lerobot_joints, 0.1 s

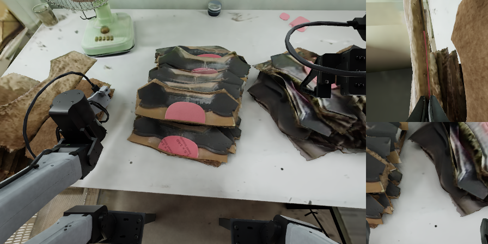R joints -12 77 98 -83 -6 -11, 280 -270 299, 47 1 -88, 0 -100 -1, 98. L joints 3 69 22 32 -45 79, 317 365 169, 65 74 -19, -13 -14 -98, 5. Camera 54 0 552, 47 5 -88, 6 -100 -2
{"right_j1.pos": -12.0, "right_j2.pos": 77.1, "right_j3.pos": 97.5, "right_j4.pos": -82.9, "right_j5.pos": -6.1, "right_j6.pos": -10.6, "right_grip.pos": 100, "left_j1.pos": 3.3, "left_j2.pos": 69.3, "left_j3.pos": 22.0, "left_j4.pos": 31.5, "left_j5.pos": -44.6, "left_j6.pos": 78.7, "left_grip.pos": 5}

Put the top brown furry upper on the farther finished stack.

{"right_j1.pos": -12.0, "right_j2.pos": 77.1, "right_j3.pos": 97.5, "right_j4.pos": -82.9, "right_j5.pos": -6.1, "right_j6.pos": -10.6, "right_grip.pos": 100, "left_j1.pos": 2.1, "left_j2.pos": 68.2, "left_j3.pos": 24.1, "left_j4.pos": 31.6, "left_j5.pos": -45.1, "left_j6.pos": 77.8, "left_grip.pos": 0}
